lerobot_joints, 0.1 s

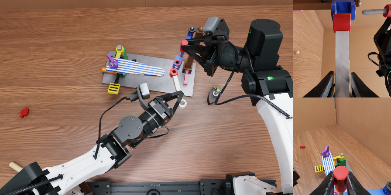R joints 5 78 73 -22 -53 -21, 364 -85 343, 47 83 -29, 87 -50 -1, 17. L joints -52 78 27 51 -2 -88, 259 -66 242, 64 -77 1, -2 -1 100, 20. Camera 27 32 912, 33 -1 -95, -2 -100 0
{"right_j1.pos": 5.4, "right_j2.pos": 78.3, "right_j3.pos": 72.8, "right_j4.pos": -21.7, "right_j5.pos": -52.8, "right_j6.pos": -21.4, "right_grip.pos": 19, "left_j1.pos": -51.9, "left_j2.pos": 77.7, "left_j3.pos": 27.3, "left_j4.pos": 50.9, "left_j5.pos": -1.5, "left_j6.pos": -87.6, "left_grip.pos": 21}

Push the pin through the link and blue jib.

{"right_j1.pos": 5.2, "right_j2.pos": 78.3, "right_j3.pos": 72.8, "right_j4.pos": -21.5, "right_j5.pos": -54.9, "right_j6.pos": -22.1, "right_grip.pos": 0, "left_j1.pos": -51.4, "left_j2.pos": 77.7, "left_j3.pos": 27.7, "left_j4.pos": 51.0, "left_j5.pos": -0.9, "left_j6.pos": -88.1, "left_grip.pos": 0}
